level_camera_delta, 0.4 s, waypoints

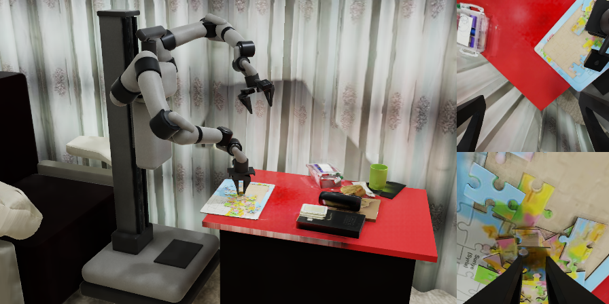R 49 791 1716, 0 100 0, 99 0 14, 21. L 129 489 1861, 29 95 -12, -87 21 -44, 89. Camera 830, 0 34 94, 100 0 0

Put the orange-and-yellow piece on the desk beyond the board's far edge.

R625495548501502482496
